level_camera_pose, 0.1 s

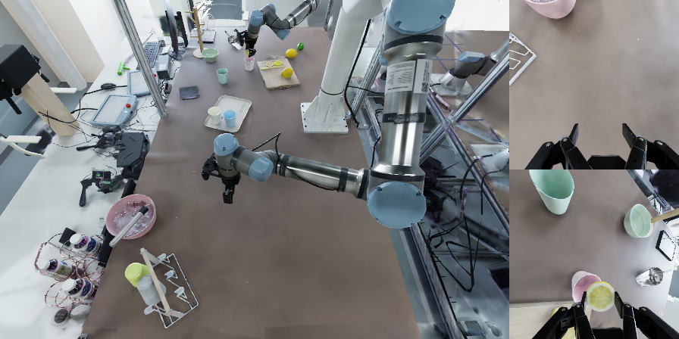R -43 902 1659, -18 91 38, -38 -42 82, 57. L -89 867 491, 0 100 0, 20 0 98, 87. Camera 1028, 0 82 58, 100 0 0
R489726665482591538462458582057 L478717373500600500520500598087

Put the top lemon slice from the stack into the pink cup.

R489728665482591538462458582016 L478717373500600499520500598088
